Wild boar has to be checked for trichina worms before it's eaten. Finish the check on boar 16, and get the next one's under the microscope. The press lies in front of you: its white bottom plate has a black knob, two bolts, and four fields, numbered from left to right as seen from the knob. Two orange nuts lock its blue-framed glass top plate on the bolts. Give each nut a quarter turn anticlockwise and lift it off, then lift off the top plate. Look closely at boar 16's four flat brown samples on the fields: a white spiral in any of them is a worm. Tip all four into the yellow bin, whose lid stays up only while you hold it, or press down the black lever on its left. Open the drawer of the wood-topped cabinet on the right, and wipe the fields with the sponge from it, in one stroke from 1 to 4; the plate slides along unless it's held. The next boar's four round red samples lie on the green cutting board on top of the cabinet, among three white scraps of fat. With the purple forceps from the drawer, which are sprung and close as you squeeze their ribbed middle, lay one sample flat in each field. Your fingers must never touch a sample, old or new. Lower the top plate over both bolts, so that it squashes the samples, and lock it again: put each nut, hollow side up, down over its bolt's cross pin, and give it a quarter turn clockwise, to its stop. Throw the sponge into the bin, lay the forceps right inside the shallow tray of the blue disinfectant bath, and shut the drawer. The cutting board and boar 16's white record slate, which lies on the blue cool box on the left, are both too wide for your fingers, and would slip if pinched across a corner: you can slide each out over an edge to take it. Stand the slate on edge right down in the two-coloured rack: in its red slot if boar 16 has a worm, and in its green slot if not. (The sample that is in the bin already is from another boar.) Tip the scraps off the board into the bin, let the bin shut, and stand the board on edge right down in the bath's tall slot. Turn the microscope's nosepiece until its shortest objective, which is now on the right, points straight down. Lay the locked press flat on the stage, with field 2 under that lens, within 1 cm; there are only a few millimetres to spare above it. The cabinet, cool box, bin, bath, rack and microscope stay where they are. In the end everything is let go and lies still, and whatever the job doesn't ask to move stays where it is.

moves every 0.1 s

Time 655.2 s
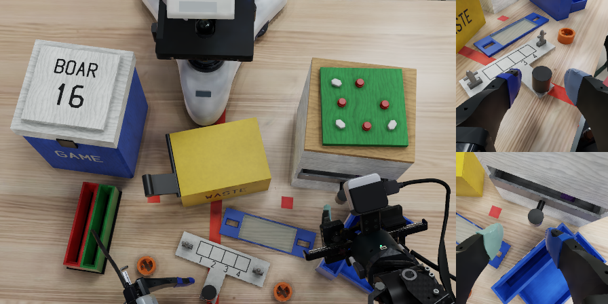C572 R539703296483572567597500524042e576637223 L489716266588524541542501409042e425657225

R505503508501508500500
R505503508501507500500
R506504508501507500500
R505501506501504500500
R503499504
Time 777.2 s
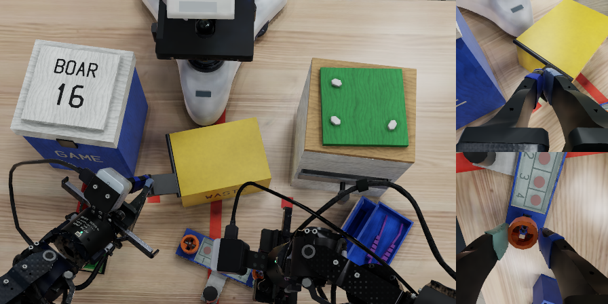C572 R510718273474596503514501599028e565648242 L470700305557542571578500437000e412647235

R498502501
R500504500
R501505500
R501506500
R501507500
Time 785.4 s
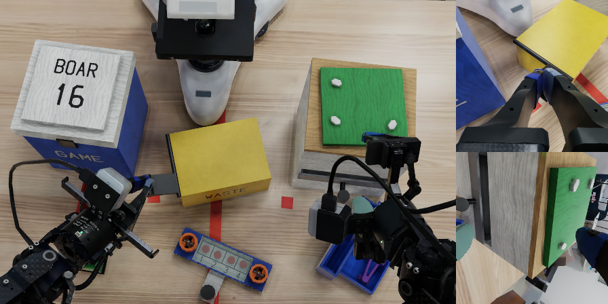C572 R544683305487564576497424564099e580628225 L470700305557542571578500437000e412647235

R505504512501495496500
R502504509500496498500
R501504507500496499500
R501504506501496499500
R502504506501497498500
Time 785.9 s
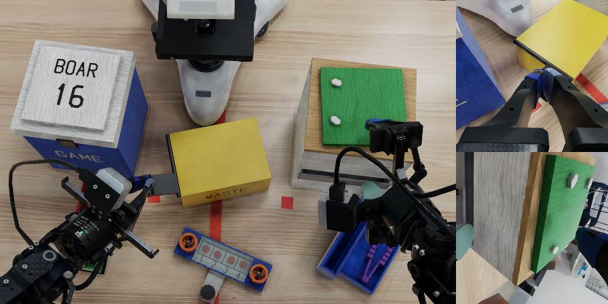C572 R546684310485563576489422562099e580630227 L470700305557542571578500437000e412647235

R501504506500497498500
R499503505500497499500
R499503502
R498503499
R498502499
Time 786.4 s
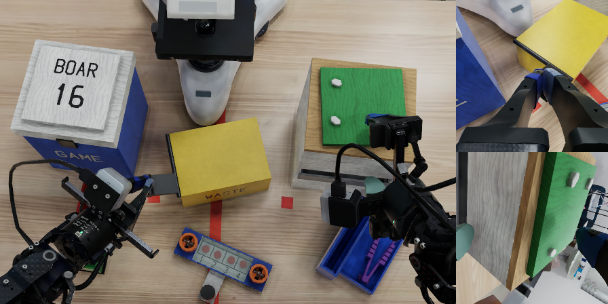C572 R547685311484563576486422561099e580631227 L470700305557542571578500437000e412647235

R498502499
R498502499
R499502499
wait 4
R499505502
R499510505
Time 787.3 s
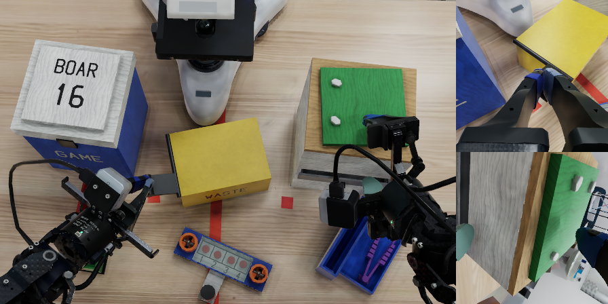C572 R546686312484563576486422561099e579632228 L470700305557542571578500437000e412647235

R499514504
R500514502
R500511498
R501510494
R501509487
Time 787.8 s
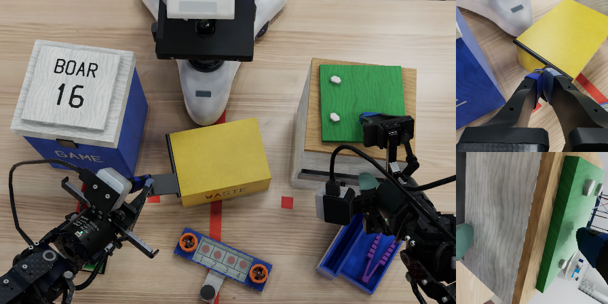C572 R546689314484560578486420559100e578635228 L470700305557542571578500437000e412647235

R500509481497500500500
R498509477496499500500
R499509477495499499500
R500509476495500499500
R500509476495500499500
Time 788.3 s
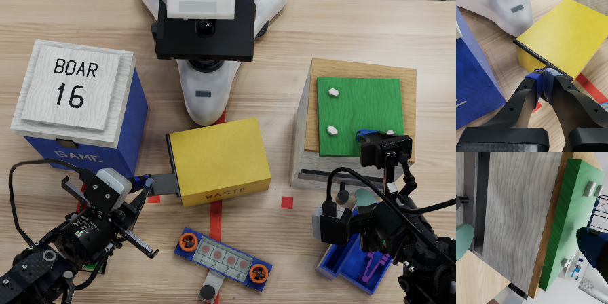C572 R544689307483559579487420558101e579632225 L470700305557542571578500437000e412647235

R500510476495500499500
R500510476496500499500
R500509479495499499500
R500509483495499499500
R501506487495500499500
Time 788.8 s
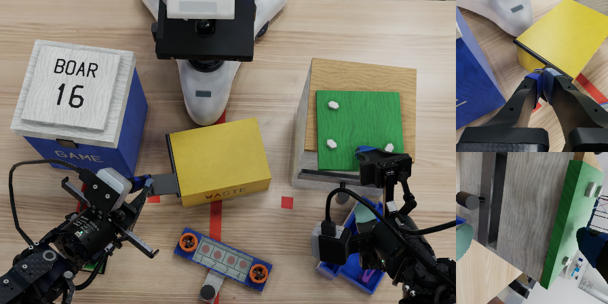C572 R543689302483559579486420558101e580628224 L470700305557542571578500437000e412647235

R501504488495500499500
R501497490496500499500
R502491493497500500500
R503491498504496501489
R503492504512493503489
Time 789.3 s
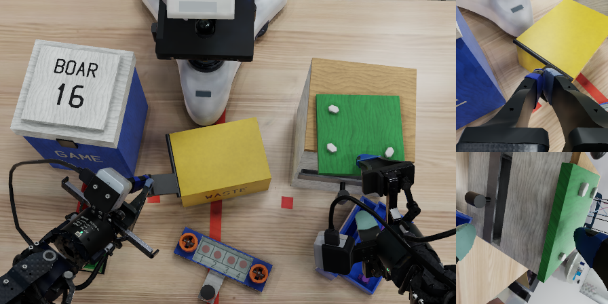C572 R543686299478558578486419556093e582624224 L470700305557542571578500437000e412647235

R504495504515492504483
R507497503514493504488
R505496502514492505483
R504496502514492506488
R504497503513493507483
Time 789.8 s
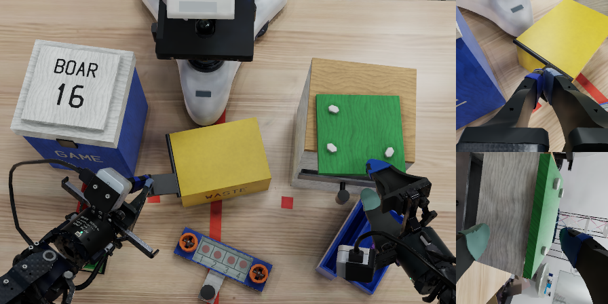C572 R544683301462534586487406531066e581626222 L470700305557542571578500437000e412647235

R505496504513493507489
R505494506514493507484e488525491
R505494506515493507488e484529492
R507492507515494508483
R508493507514494508488
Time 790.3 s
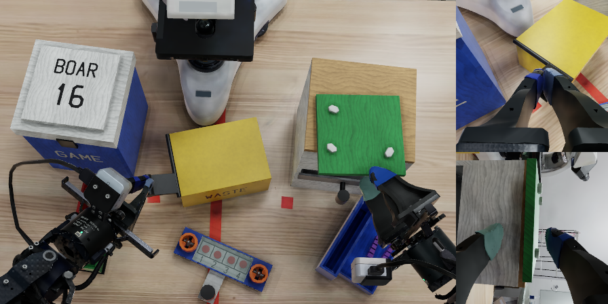C572 R544681302444508583497400507040e575638220 L470700305557542571578500437000e412647235

R508495510509498505494
R508500510503502502500
R504499506e493508499
R504497504e494506497
R503497502
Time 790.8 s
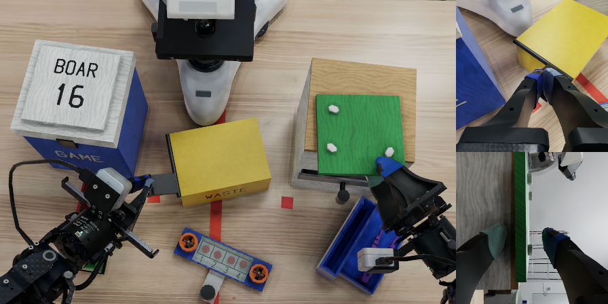C572 R546680306444500583500400500036e570645221 L470700305557542571578500437000e412647235

R502500500
hold
hold
hold
hold
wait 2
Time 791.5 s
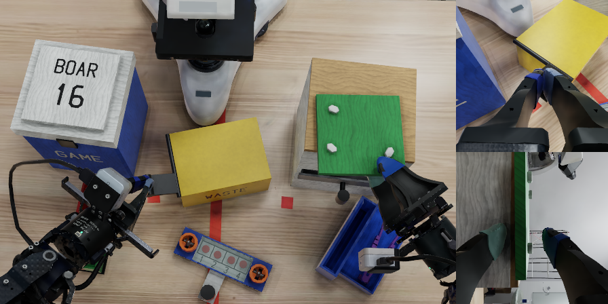C572 R546680305444500583500400500036e569645220 L470700305557542571578500437000e413647235

R500500500500501500464 L496508498
R500500500500500500464 L492516497
R500500500501500500478 L492524496
R500500500500500500492e490509495 L495526497
R500501499500500500492e488511493 L497520497
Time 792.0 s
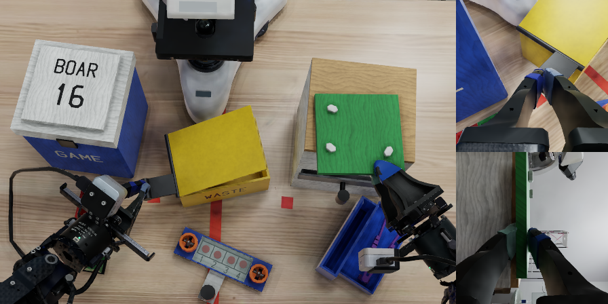C572 R546680305444500583500400500009e568646220 L467707305557541572578500438000e415650235

R501500500500501501492 L500516498
L503515499
L504515499
Re488509495 L502511498
Re487510495 L502509499
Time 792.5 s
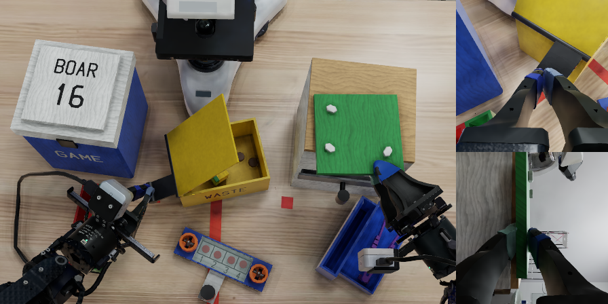C572 R546680305444500583500400500009e565648219 L469712306556541572579500438000e419653236

L503509499
L505509499
L505508499
Re489508497 L505508499
Re489508497 L503506499
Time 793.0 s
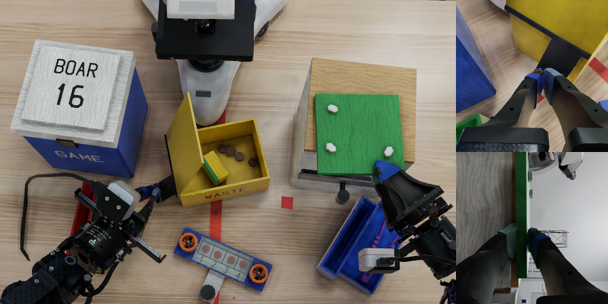C572 R546680305444500583500400500009e563650218 L471715306556541572579500438000e421655237

L501503498
L500502498
L501502498
L501502498
L501502498
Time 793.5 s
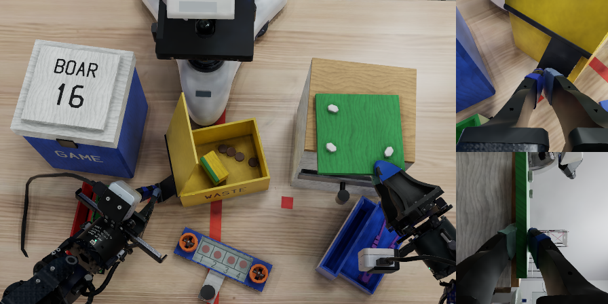C572 R546680305444500583500400500009e562651217 L471715306556541572579500438000e422655238

L501502498
hold
hold
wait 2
R500497500
R500494500
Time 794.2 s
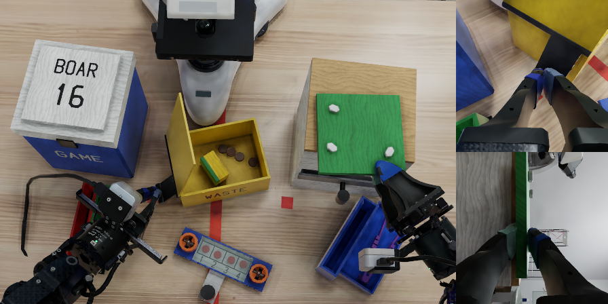C572 R546680305445500583500400501009e561651217 L471716306556542571578500438000e422655238

R500491495
R499487491
R488483489499500499492e495495479
R477480489498500499492e492495475
R478483492
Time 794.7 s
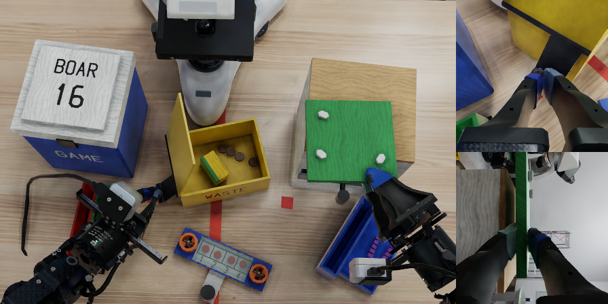C572 R541674301444504583499400505009e560649209 L471716306556542571578500438000e422655238

R477484491499499500492
R474482491497501499492
R477483491
R476486488499499500492
R473488486497500499492
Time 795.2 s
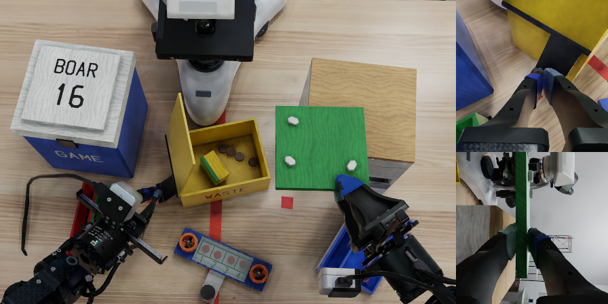C572 R530669296445510583498401510009e558645201 L471716306556542571578500438000e422655238

R476489488
R479497483
R479507477500499500492
R482507480
R487510481
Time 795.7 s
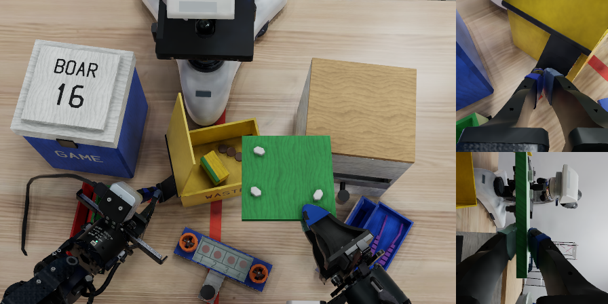C572 R520670288444512582496401512009e554643195 L471716306556542571578500438000e422655238

R489516478502499501492
R490516481
R490519483
R487521481501499501492
R489518485
